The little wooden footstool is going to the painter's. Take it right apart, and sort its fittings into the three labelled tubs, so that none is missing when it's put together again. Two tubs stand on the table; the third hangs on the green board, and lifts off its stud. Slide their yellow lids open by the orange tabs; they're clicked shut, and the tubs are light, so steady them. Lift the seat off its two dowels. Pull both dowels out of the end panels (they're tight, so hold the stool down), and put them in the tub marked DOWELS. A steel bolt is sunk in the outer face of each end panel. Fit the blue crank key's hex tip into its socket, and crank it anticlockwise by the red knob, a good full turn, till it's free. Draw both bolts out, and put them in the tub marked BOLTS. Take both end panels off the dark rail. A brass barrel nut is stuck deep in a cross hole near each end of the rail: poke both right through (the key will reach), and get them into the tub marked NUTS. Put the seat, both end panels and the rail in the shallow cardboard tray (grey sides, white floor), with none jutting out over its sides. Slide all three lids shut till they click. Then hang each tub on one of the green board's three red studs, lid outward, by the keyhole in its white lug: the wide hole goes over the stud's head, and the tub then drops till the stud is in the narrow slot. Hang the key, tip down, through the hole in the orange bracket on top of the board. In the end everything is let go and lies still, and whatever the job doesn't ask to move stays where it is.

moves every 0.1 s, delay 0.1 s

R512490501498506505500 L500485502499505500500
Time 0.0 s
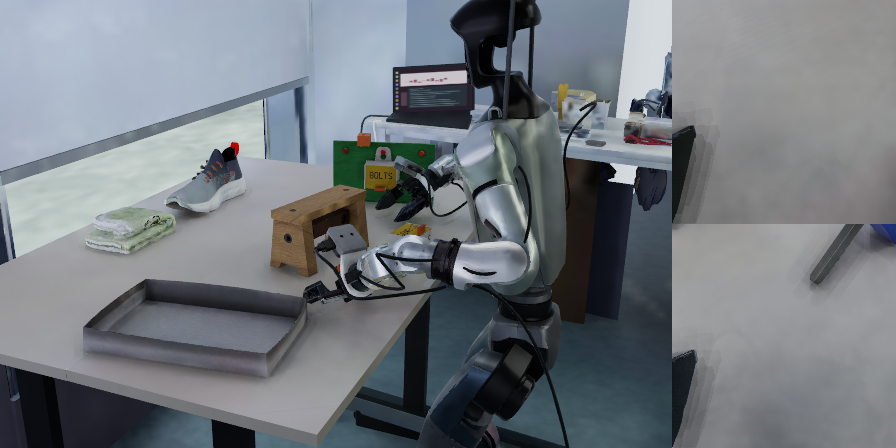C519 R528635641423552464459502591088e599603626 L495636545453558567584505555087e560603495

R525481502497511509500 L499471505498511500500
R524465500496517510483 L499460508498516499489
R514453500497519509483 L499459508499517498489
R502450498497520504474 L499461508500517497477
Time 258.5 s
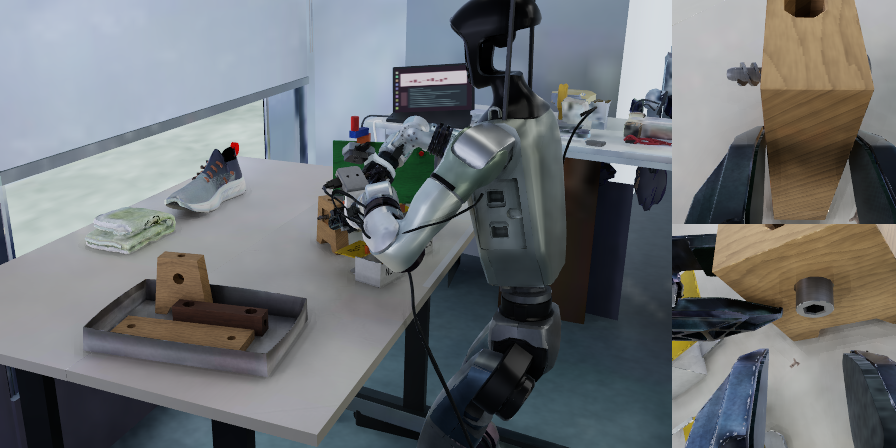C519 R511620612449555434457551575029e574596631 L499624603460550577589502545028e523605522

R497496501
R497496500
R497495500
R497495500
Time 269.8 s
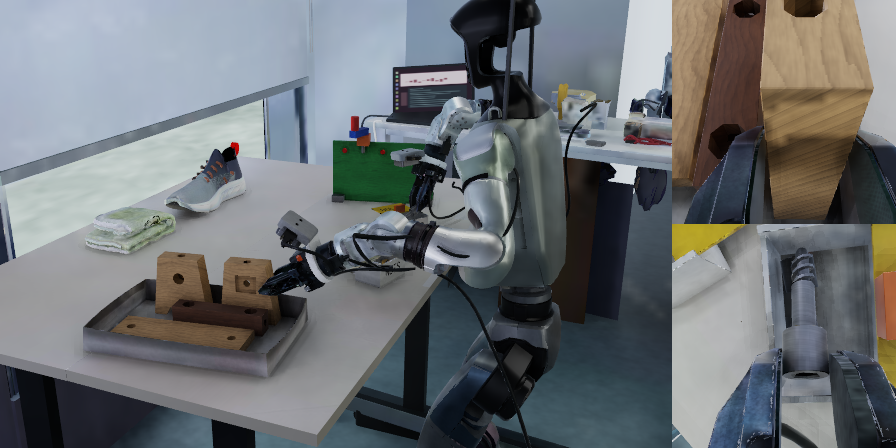C519 R543626624469590469456515588018e597579638 L469624522416551521526503597028e551599492

L501501503
R500501501500500500514 L501501503501500500517
R500501500499500500511 L501501503501500500517
R500501499499500500508 L501501503501501499514
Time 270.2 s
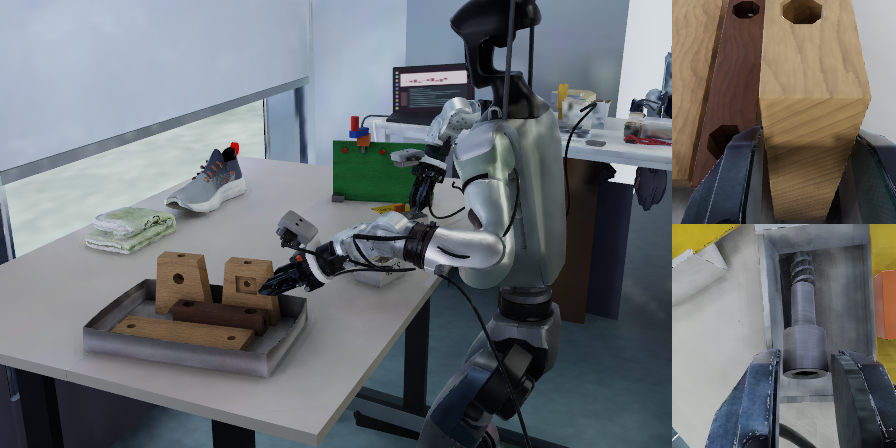C519 R543626624469590469456515588024e597579638 L469623522416550521526502597035e551599492

L502502502
L502502501
hold
hold
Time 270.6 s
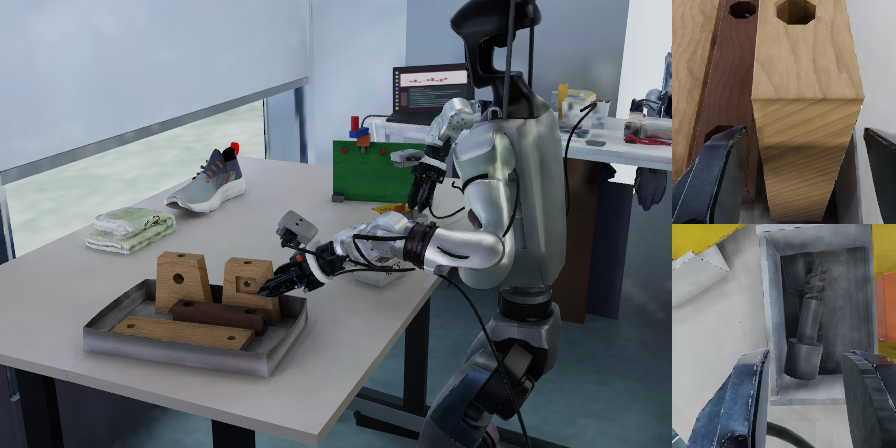C519 R543626624469590469456516588028e597580638 L469624522416550521526502597043e551599492

hold
hold
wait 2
R500495500
R500490500
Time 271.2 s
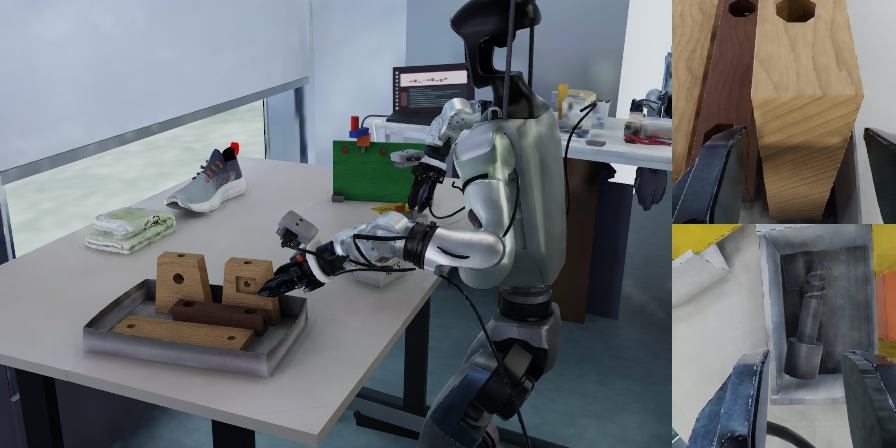C519 R543627624469590469456516588028e597579638 L470624522417551522526502597043e551599492

R500478500 L501497500
R500469499 L501494500
R499476498499503507500 L502492499
R499486497499507513500 L502491499
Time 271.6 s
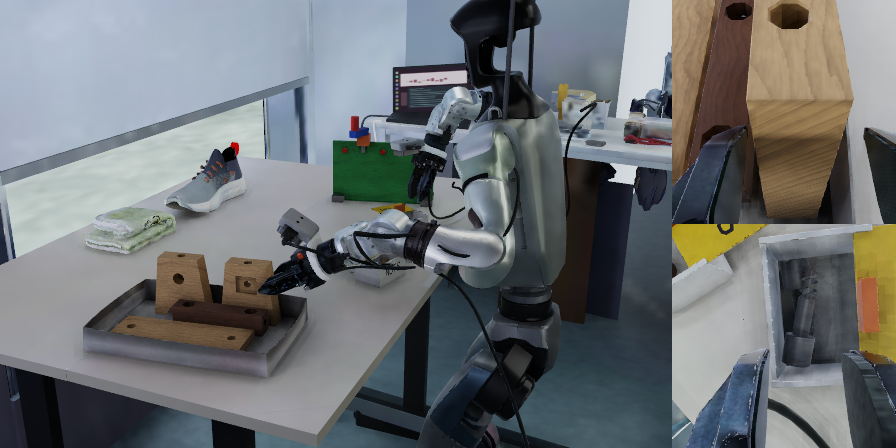C519 R543621625469590470456514589028e597577639 L470623523417551522527501596043e551599492

R498493498497506518515 L506480498
R493489501497502523515 L510468497
R491489503499500519509e524503490 L509473498
R493490508500497520522 L510471499500505500500
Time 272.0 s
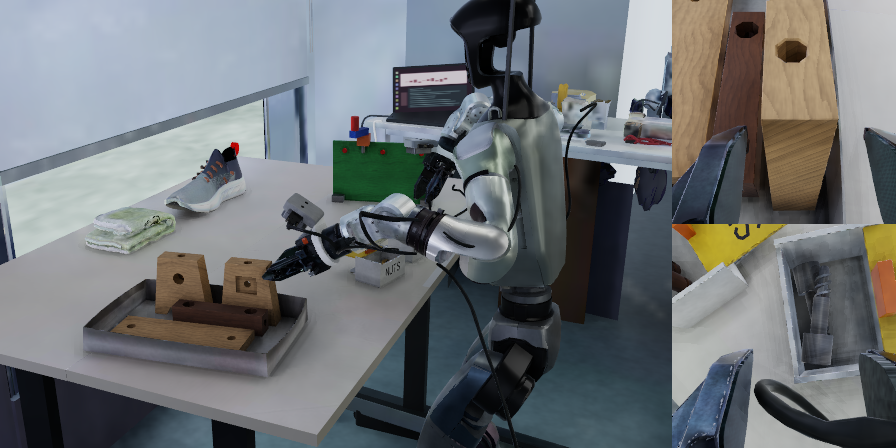C519 R546621623456584467462515591042e607579635 L472617522417551522527502596043e551596490

R499495508498495521521 L512468498500511500500
R501497508499497516512 L509475499500509500500
R503498511501496517514 L510479507501511501500
R508503511499494518513 L513481515501516501500
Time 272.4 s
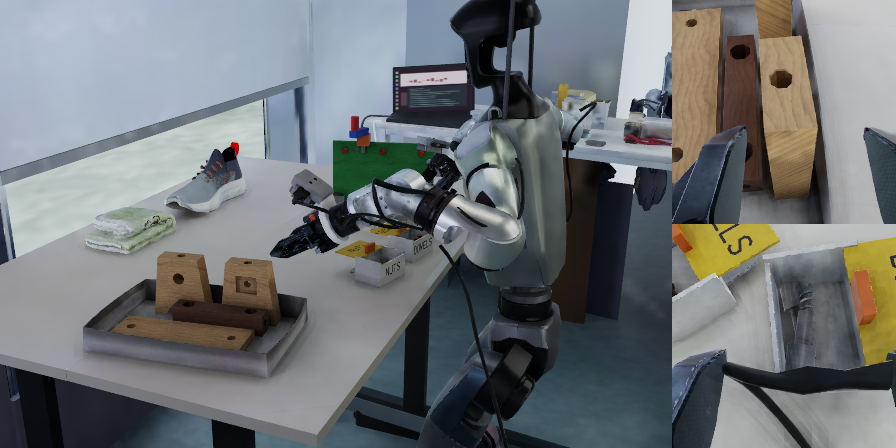C519 R546620626438570464457509590066e616584629 L476606522420552530536503593043e553589487

R515511515497494521507 L517486523499520501500
R516513516498493522500 L517491529499521501500
R513511509500494513500 L516498533499520501500
R507506502501496505500 L515503533499520501500
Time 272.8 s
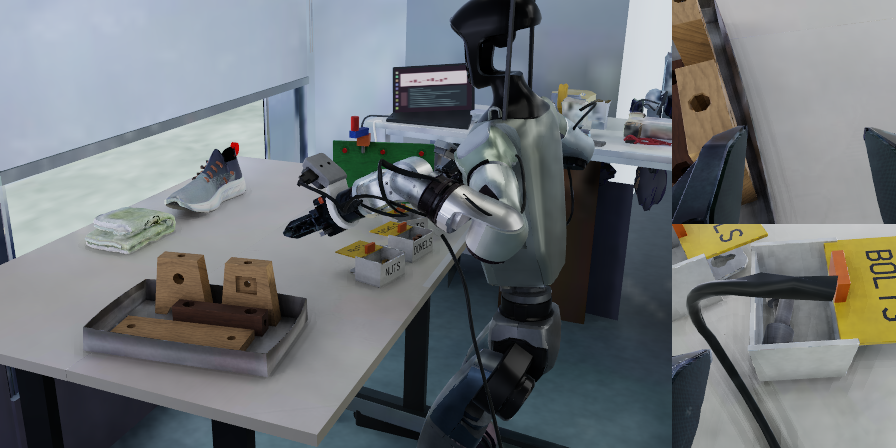C519 R550624631425552458452502588075e620591622 L482602532430551549558502581043e553586486

R502500498501497501500 L510504523499513501500
R501499498 L510506524499512501494
R500499498 L511508529499514501494
R500499498 L510507526499513501500
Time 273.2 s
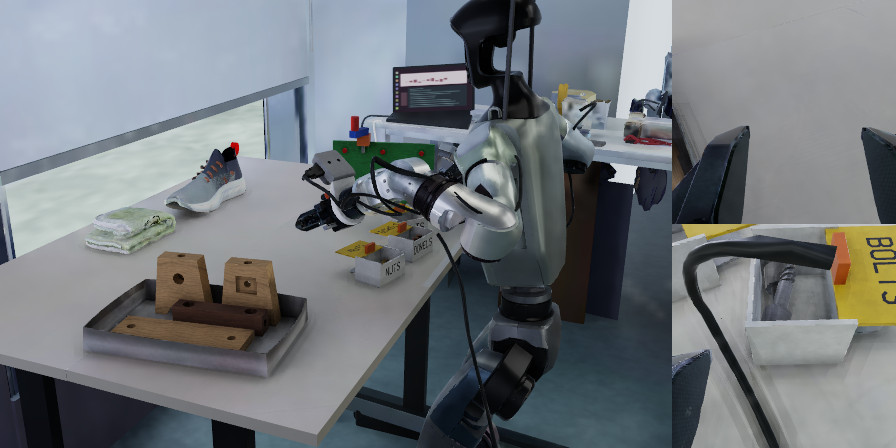C519 R551625632425551457450500587075e620593622 L487603543440551562573503568040e551586486

R500499498 L511509526499513500500
R500499498 L512511530499514500500
L511510528499513500500
L512512528499513500495
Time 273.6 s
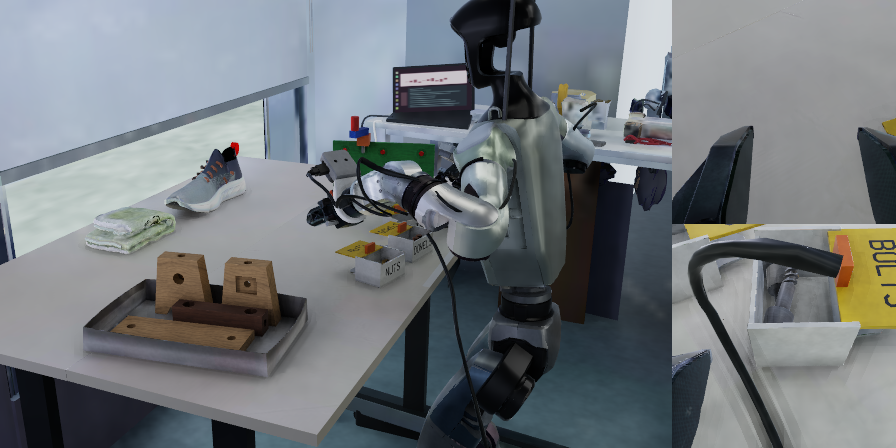C519 R551625631425551457450499586075e620593622 L492605554452551571585505553038e545585487

L514513531499514500495
L512511528499513500500e479493506
L513513528498513499500e477493509
L513513530498513499500
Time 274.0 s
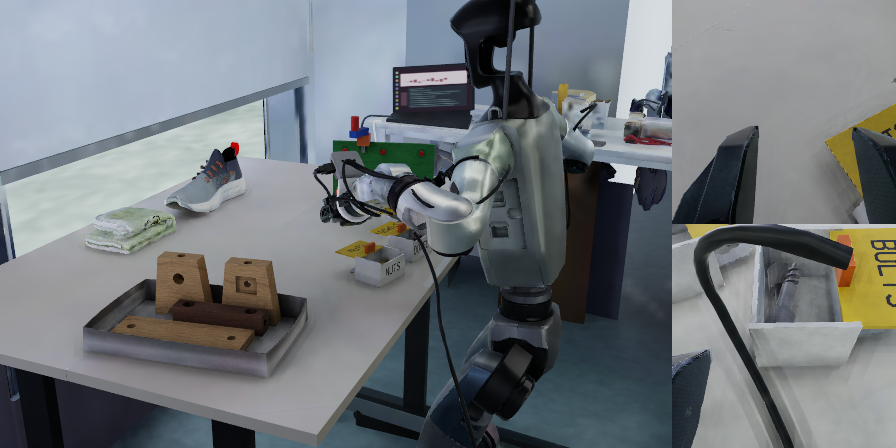C519 R551625631425551457449499586075e620592622 L497608566466552579593506536034e538585489

L512512528499512499500
L514516527497513499494
L515517529496514498494
L514515527496513499500
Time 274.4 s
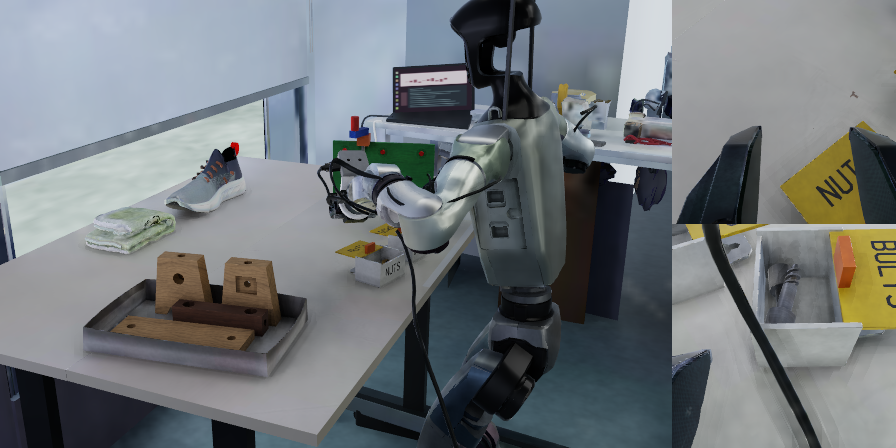C519 R551625631425550457449499586075e620592622 L501610576478551583597507522032e530585494

L515517526495513498500
L516515529495514499500
L513512527496512500500
L513513526495513500495
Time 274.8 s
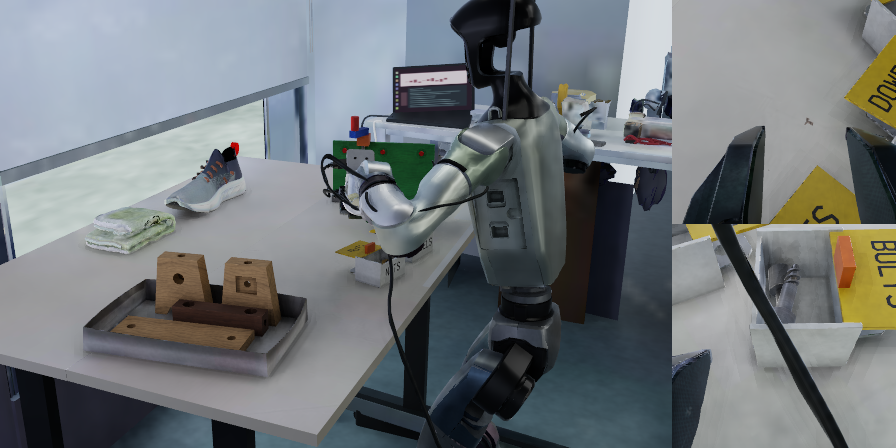C519 R551625631425550456449500586075e620592622 L508612588494553584600507503029e522591503

L515511529495515501495
L512508527496513501500
L513509527495513501500
L515507531496515501500
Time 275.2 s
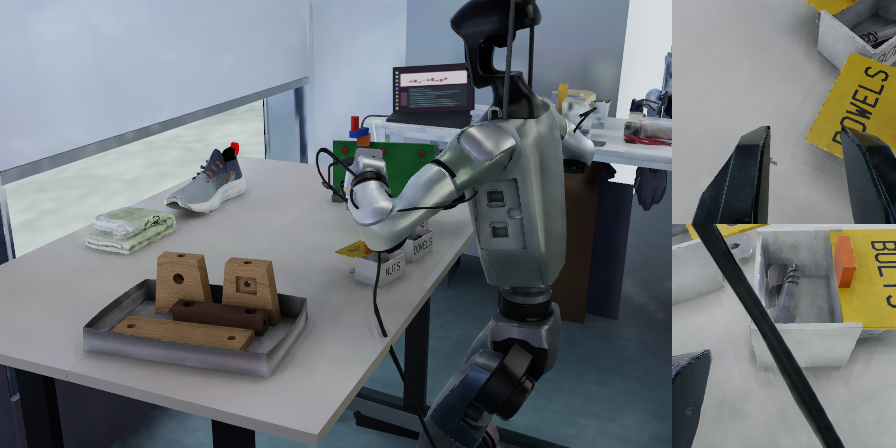C519 R551625631425550456449500586075e620592622 L515616599511557581598506483024e516593516

L512505527497513501500
L511505527496513501500
L514502531496515501500
L513500529497513502500
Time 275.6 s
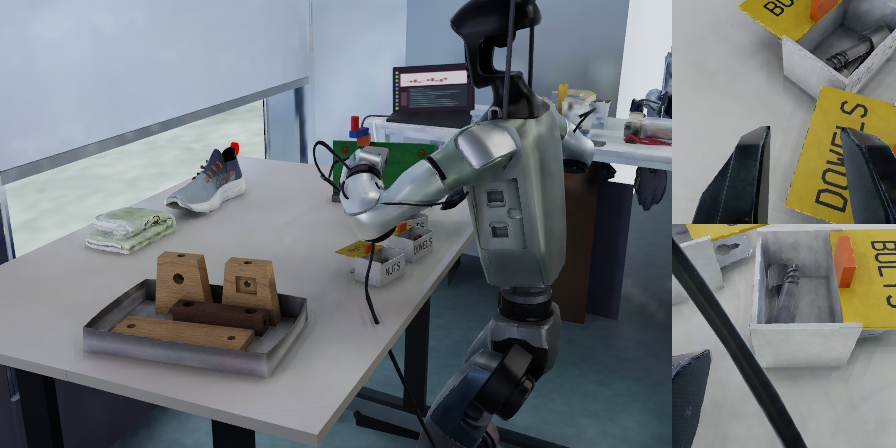C519 R551625631425550456449500586075e620592622 L521617609525560576594504465024e513593527

L510502526496512502500
L511500526497513502500
L511498527497513502500
L504500517498507502500
